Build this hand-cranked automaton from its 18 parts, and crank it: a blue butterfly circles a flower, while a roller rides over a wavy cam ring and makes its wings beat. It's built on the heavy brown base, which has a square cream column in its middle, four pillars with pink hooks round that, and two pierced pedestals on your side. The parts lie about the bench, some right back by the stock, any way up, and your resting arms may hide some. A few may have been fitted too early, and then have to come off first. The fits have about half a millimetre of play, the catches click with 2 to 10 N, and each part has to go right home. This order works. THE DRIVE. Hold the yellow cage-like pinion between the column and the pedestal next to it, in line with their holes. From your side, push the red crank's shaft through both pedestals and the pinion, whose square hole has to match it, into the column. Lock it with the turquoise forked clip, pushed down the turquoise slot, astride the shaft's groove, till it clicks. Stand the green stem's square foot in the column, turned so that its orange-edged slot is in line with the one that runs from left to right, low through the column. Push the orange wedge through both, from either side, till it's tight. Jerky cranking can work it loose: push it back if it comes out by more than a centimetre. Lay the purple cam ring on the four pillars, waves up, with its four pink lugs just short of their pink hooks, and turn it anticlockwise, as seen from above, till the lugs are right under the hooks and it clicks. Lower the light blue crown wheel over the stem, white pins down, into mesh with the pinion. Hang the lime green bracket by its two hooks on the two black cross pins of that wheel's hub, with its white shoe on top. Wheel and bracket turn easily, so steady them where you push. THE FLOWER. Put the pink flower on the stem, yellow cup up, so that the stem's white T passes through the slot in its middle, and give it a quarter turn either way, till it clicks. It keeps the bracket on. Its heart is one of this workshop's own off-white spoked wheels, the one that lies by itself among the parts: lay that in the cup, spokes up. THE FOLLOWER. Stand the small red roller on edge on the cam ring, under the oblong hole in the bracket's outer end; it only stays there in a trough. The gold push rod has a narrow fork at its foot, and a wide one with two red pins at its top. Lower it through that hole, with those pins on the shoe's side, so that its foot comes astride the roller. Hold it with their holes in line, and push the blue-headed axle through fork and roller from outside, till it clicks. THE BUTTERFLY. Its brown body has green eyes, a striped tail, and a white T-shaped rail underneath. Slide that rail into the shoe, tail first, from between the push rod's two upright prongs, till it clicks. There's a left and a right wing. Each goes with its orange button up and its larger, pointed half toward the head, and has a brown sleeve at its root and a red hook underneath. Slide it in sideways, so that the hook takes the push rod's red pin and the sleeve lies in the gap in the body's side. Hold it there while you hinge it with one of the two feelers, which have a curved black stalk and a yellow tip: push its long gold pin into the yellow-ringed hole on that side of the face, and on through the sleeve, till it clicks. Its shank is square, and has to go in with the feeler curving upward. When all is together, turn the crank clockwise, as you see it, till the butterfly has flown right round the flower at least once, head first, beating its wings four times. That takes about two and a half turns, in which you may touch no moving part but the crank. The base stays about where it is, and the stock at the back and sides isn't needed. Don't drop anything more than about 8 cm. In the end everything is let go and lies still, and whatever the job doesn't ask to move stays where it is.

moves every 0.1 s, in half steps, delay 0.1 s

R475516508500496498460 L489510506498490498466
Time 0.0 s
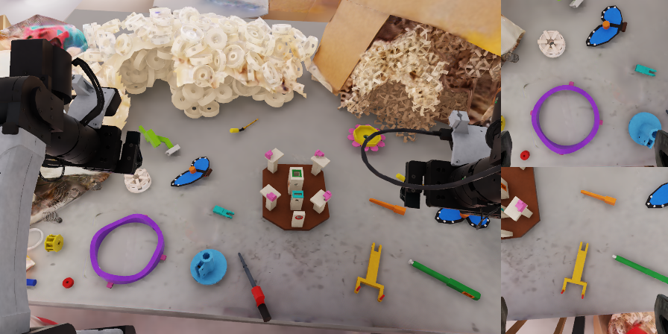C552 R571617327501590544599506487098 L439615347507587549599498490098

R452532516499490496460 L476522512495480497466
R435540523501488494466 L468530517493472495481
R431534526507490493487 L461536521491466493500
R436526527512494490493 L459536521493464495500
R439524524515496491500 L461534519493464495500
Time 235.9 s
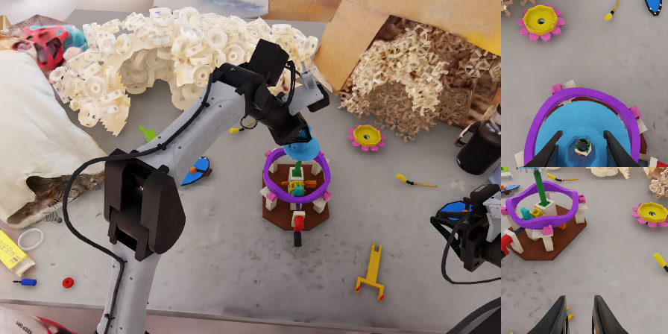C552 R584641329449541576583501555019 L532637379568570519530497405027

L500500502
L500498500
L500498500
L500498500
L500492500
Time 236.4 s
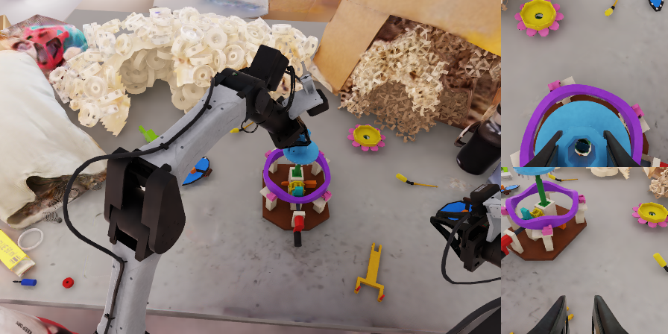C552 R584641329449541576583501555019 L532640379568571518530496405027

L500486500
L500488498
L500490498
L500490498
L498490498
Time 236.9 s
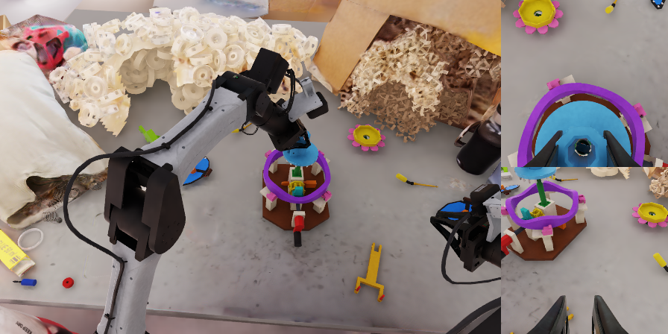C552 R584641329449541576583501555019 L532642379568571518530496405027

L498490498
L498490498
L498486498504498497490
L498484498
L497484496
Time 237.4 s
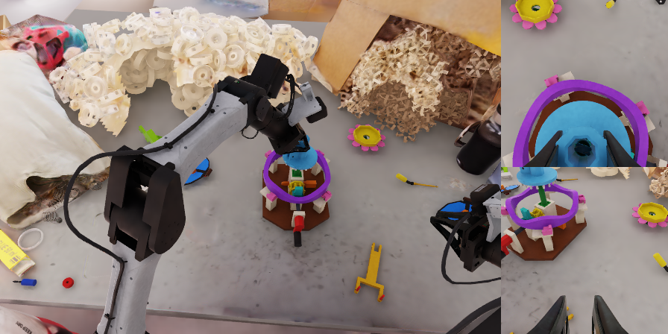C552 R584641329449541576583501555019 L532645379568571518530495405027

L495484497502498500490
L495484497
L495484497
L495484497
L495484497
L495484497
L495484497
L495484497
L495484497
L495484497
L495484497
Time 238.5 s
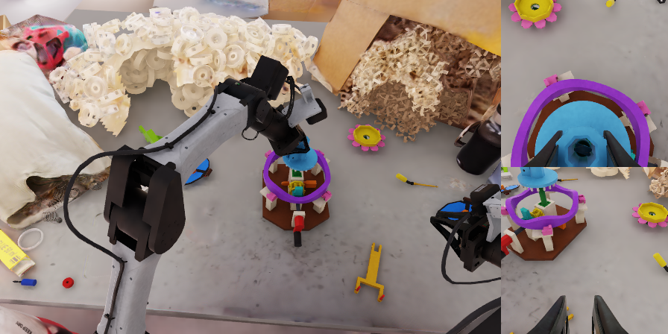C552 R584641329449541576583501555019 L532645379568571518530496405027

L495484497
L495484497
L497484496
L497486496
L497486496
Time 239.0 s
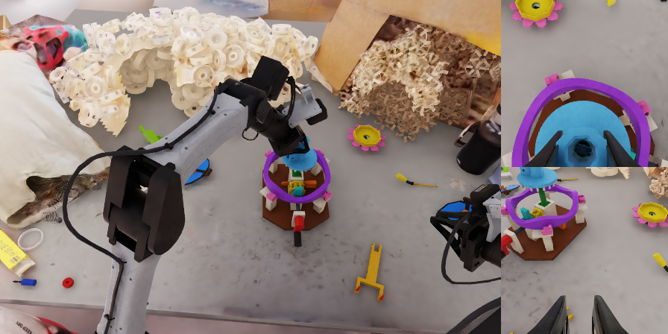C552 R584641329449541576583501555019 L532645379567572519531496405027

L496492499502500498509
L498498498
L498504498
L500516500
L502538502
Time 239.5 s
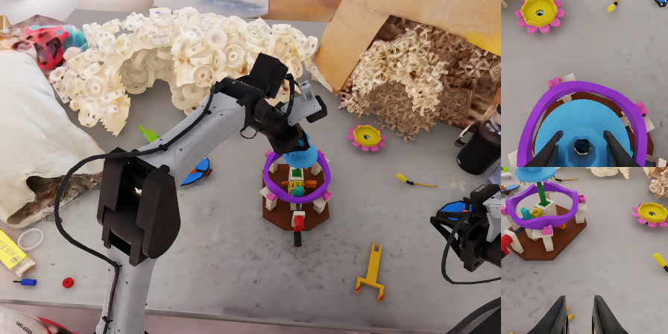C552 R584641329449541576583501555019 L531641378568570522531499405027

L505552503494502501500
L505556503494502501500
L503556504494500499500
L503554504
L503552504
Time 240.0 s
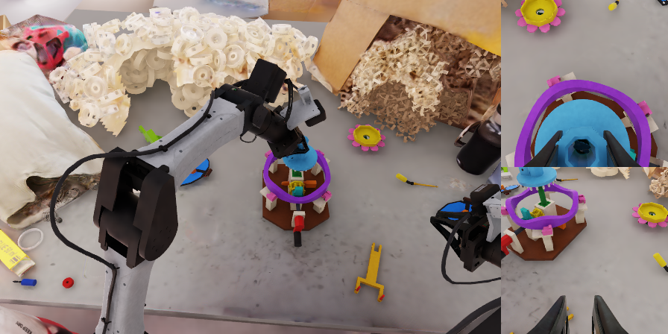C552 R584641329449541576583501555019 L531645378569569522531500405027

L503552504
L502552502
L502552502
L502554502496502501500
L502554502
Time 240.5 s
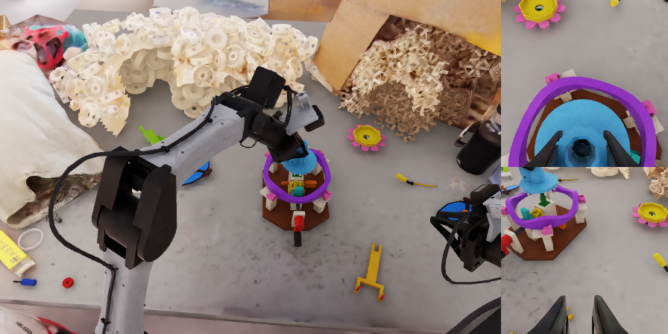C552 R584641329449541576583501555019 L531648378569569523532500405027

L502558502
L502564502494504501500
L502570502492504501500
L502576502492504503500
L502582502493504505500
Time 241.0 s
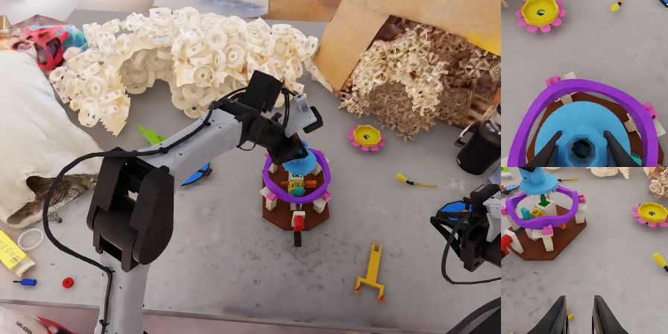C552 R584641329449541576583501555019 L532649378571566524532500405027

L500578502493504505500
L500578500491502508500
L498580498489502510500
L496586499488502510500
L493590497486502513500
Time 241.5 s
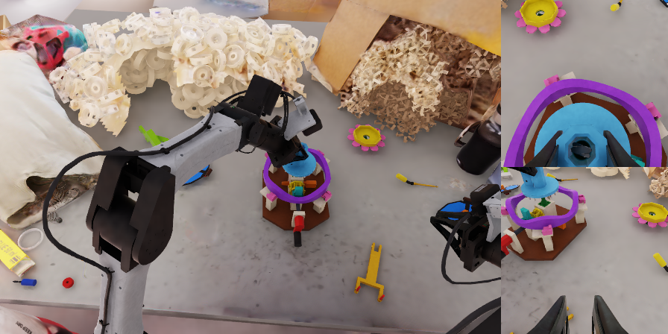C552 R584641329449541576583501555019 L532650378572565524532500405027

L495590497486502513500
L495590497486502513500
L495588497486502513500
L495588497486502513500
L495588497486502513500
L495588497486502513500
L495586497486502513500
L495586497486502513500
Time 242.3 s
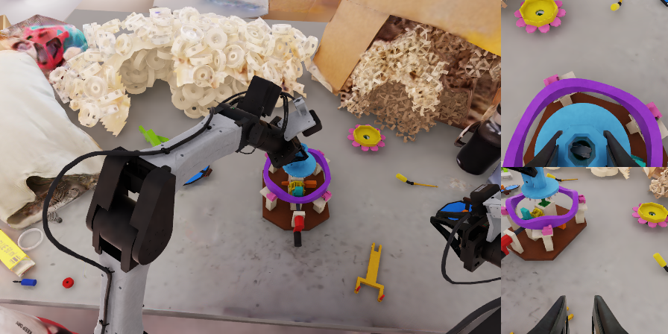C552 R584641329449541576583501555019 L532652378572565524531500405027

L495576497488502510500
L497534496493500505500
L495508495
L495508495
L495508497
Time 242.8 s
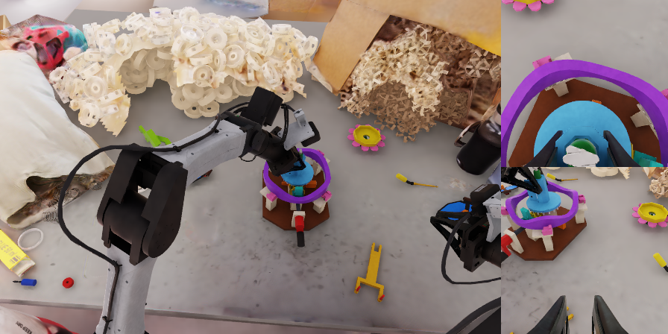C552 R584641329449541576583501555019 L532660379570568521531498405027

L495506497
L495506495
L495506495
L498502498498500500490
L498496500
L500496500
L500496498
L500496500500500500519
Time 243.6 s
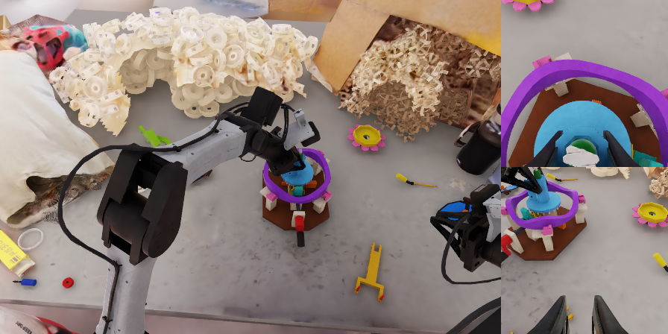C552 R584641329449541576583501555019 L532660379570568521531498405027

L500496500500500500519
L502494502502500500514
L511474514509500494500
L513462518514500489500
L512460520514500489500
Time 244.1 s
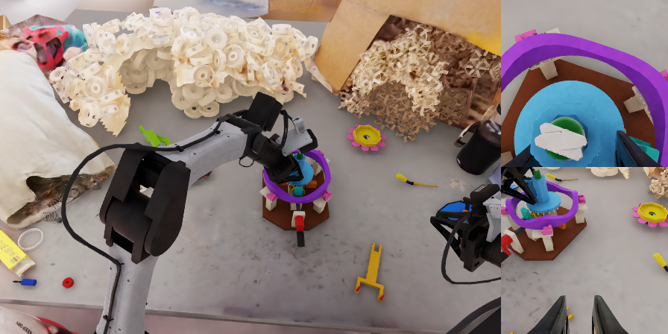C552 R584641329449541576583501555019 L530665376567573516531493405044

L511462518512500490500
L510466512511500492500
L508470509507500495500
L505472505505500495500
L503476504505500495500
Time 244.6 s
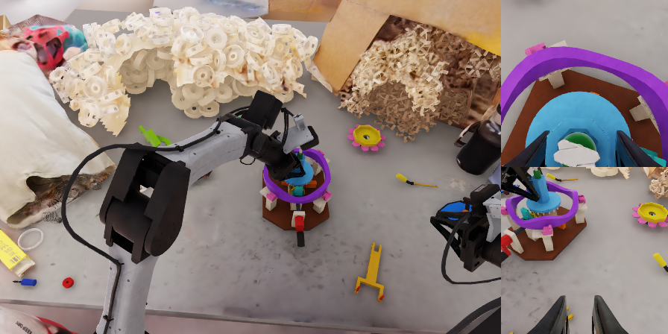C552 R584641329449541576583501555019 L531663378568570519531496405044

L502480500
L502486498
L499492496
L499502496
L499508496
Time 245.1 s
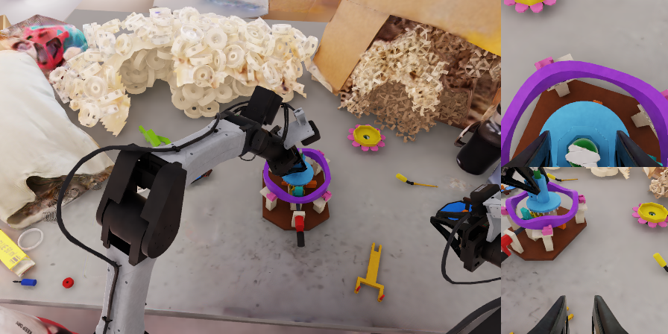C552 R584641329449541576583501555019 L531659379570568522531498405044

L499508496
L499508496
L499508496
L499508496
L497508496
L498508498
L500506498
L500504498
hold
L498504500
hold
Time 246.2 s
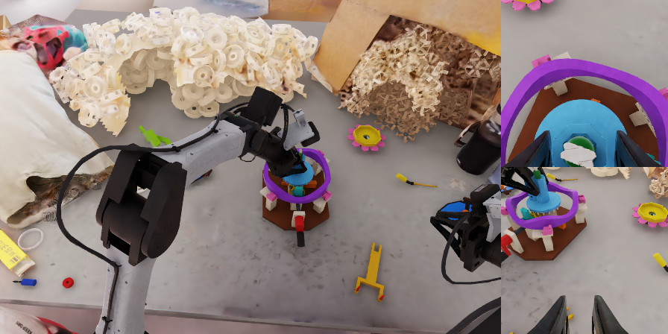C552 R584641329449541576583501555019 L531660378570569521531498405044

hold
L487486496
L472472490
L451454488
L435438487500496500500
L430452508497484505500
L433480525491472508500
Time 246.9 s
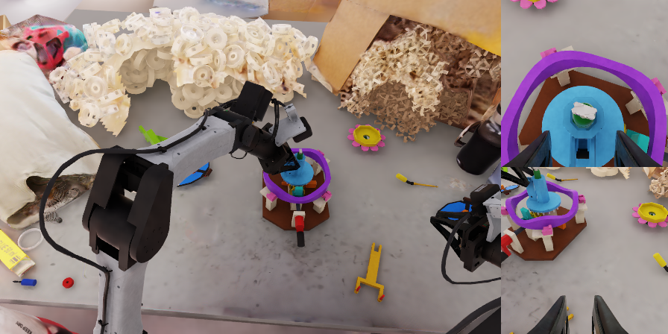C552 R584641329449541576583501555019 L524652378570568523534497406044

L438512539486462511500
L435526549482454515500
L432526556484448515500
L431526560484446515500
L427532561484444513500
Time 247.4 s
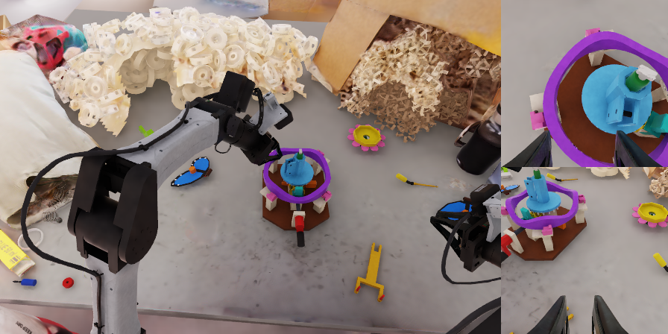C552 R584641329449541576583501555019 L513653385560573533555492417044

L425538561482444513500
L422542558482444513500
L420542556484442515500
L419540552486442513500
L418536552486442513500
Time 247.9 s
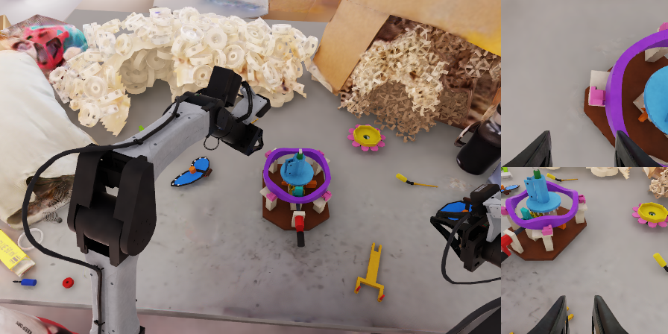C552 R584641329449541576583501555019 L501656394544578543579489439044

L415534551488442512500
L413532549488442512500
L410534543490442512500
L410532541490442512500
L407532540492440512500
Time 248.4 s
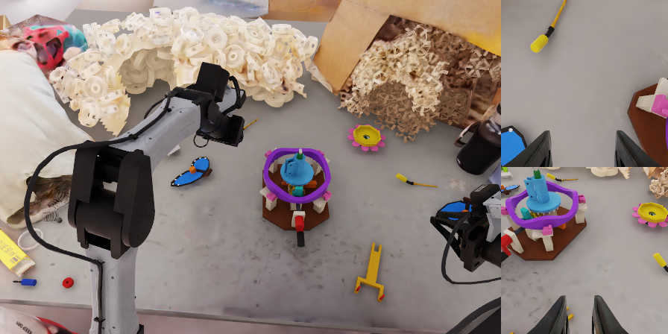C552 R584641329449541576583501555019 L487659402527582551594489467044

L407530538492440512500
L404530534494440511500
L404528532494440511500
L401528529496440513500
L401526527496440513500
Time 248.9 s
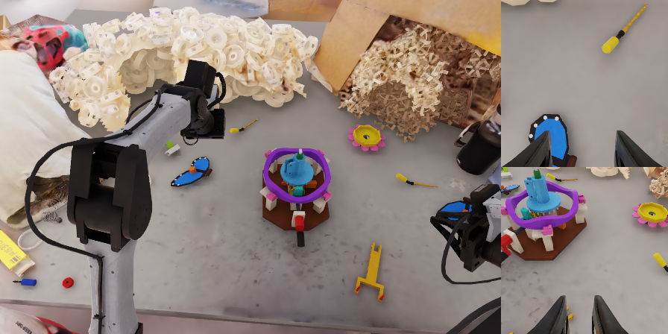C552 R584641329449541576583501555019 L472660408508583555600491500044

L400526523498440512500
L398524521498440512500
L397522517500440512500
L397520515500440514500
L396518511500440514500
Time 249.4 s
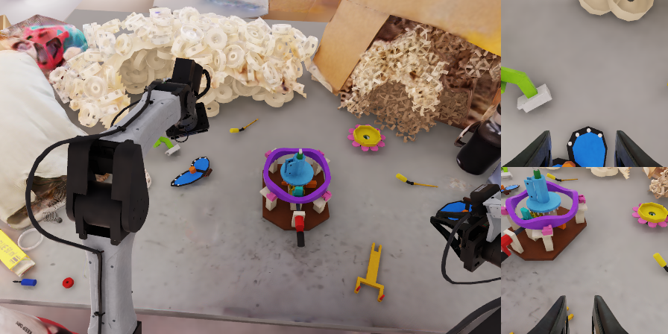C552 R584641329449541576583501555019 L456661412488583555594493532044

L396518509502440514500
L397518505502442514500
L405518502503446516500
L419518501500454514500
L436526505498466514500
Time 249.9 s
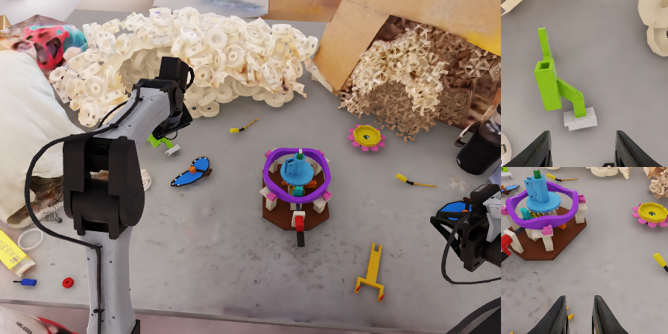C552 R584641329449541576583501555019 L441661414469580552581493559044

L446532507498476512500
L455538508496482513500
L459536509496486511500
L461534511498488511500
L464530512498490511500
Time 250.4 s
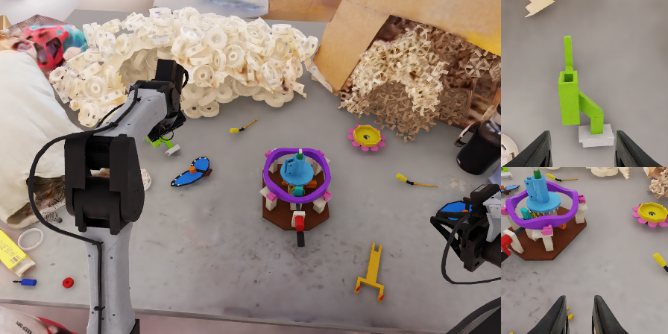C552 R584641329449541576583501555019 L437665415465580549576494565044

L464526514500490510500
L466528514498490511500
L469526511498490511500
L473520509498492511500
L475516506498492511500
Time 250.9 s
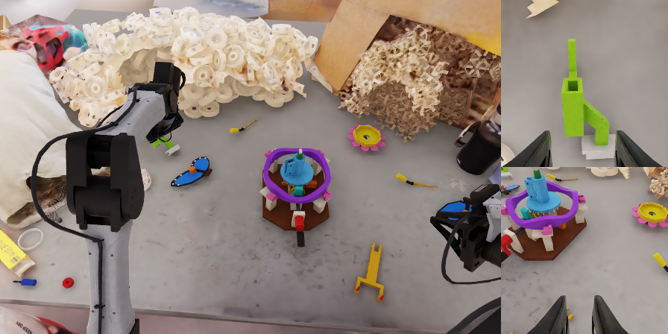C552 R584641329449541576583501555019 L435667416464580548575494566044

L475514506500492510500
L475514506498492511500
L475514506498492511500
L478514504497494509500
L486510498497496507500
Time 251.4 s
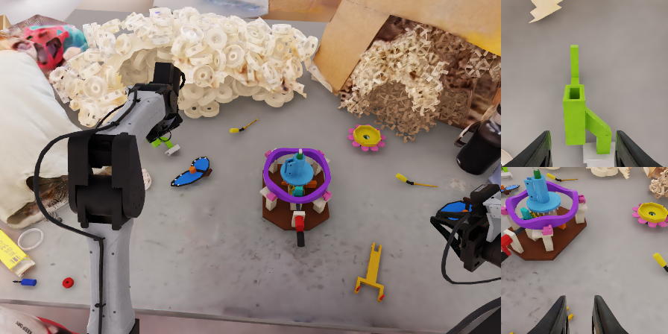C552 R584641329449541576583501555019 L433668417460579547574496568044

L493504497
hold
hold
hold
hold
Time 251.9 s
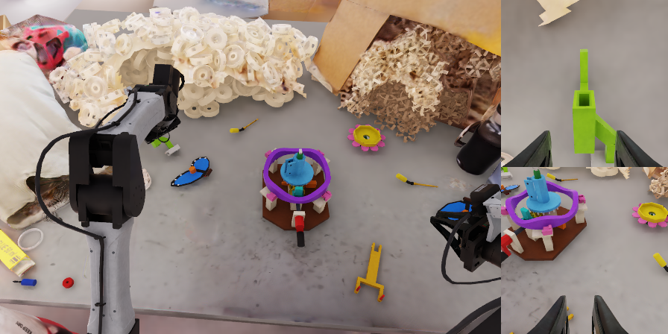C552 R584641329449541576583501555019 L431668417458578547573498569044

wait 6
L495514507
L490526514
L487532518
L487524518
L485512521
L490500524508500499500
L490500526508502499500
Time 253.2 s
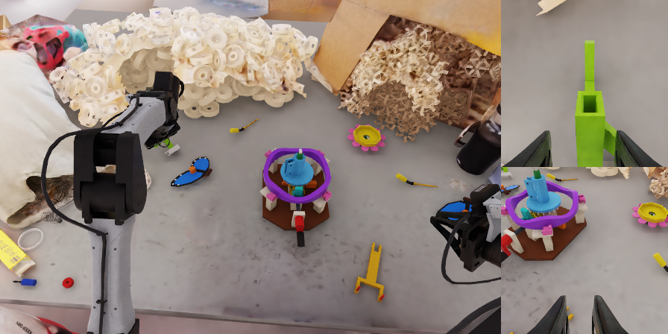C552 R584641329449541576583501555019 L429675418458579544572500569044

L490504524506502499500
L489508520
L487508520
L491504518
L493500517
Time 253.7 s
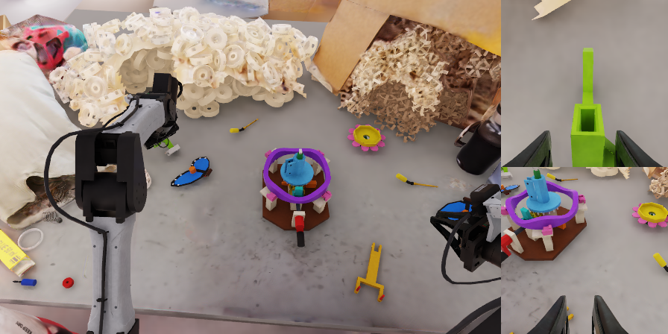C552 R584641329449541576583501555019 L428677420457579545572499570044

L496496515
L496494513
L496492513
L496492513
L498494511
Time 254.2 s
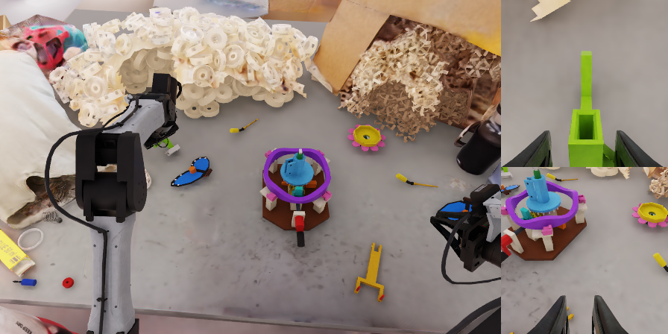C552 R584641329449541576583501555019 L428677421458578546572498569044

L499498506
hold
hold
L500500500500500498460
L500498500500500500460
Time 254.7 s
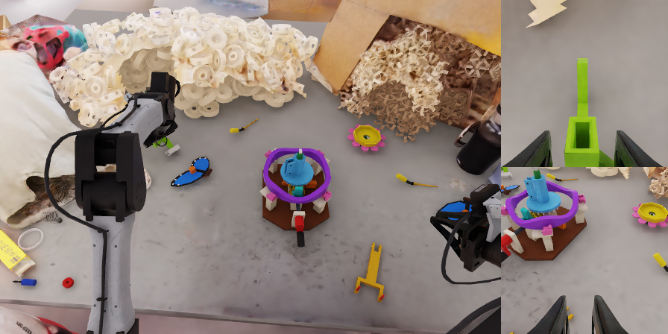C552 R584641329449541576583501555019 L427677422459578547573498569025

L500498500500500500476
L497500496500498500480
L497500496498498500480
L499500496498498500480
hold
hold
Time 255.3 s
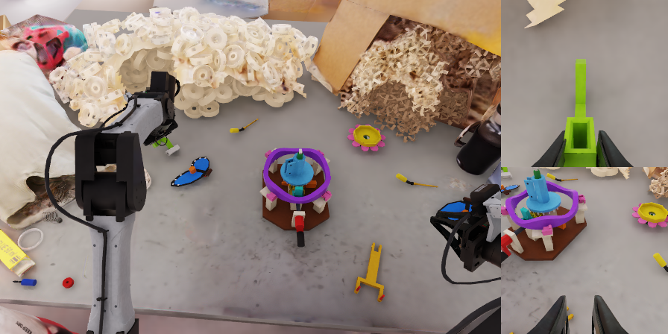C552 R584641329449541576583501555019 L428677422459578547573497569021

hold
hold
hold
hold
hold
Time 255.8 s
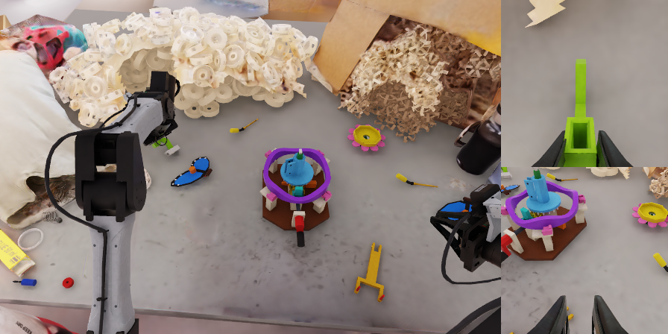C552 R584641329449541576583501555019 L428677422459579546573498569021

hold
R469502499489496496530 L500488500
R439502500481492493530 L498474500
R425502498476490490516 L498466500
R416506494469490487500 L508454501504502497490
